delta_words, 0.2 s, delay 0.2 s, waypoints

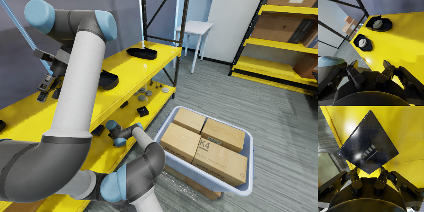R -307 991 593, 12 96 26, -80 -6 60, 60. L -429 320 354, -48 64 -60, -26 54 80, 85. Camera 487, 1 71 70, 100 -1 0

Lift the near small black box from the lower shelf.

R left 30 near 70 tipnear 5 ccw 5 tipleft 2 L away 1 tipaway 0 open 1
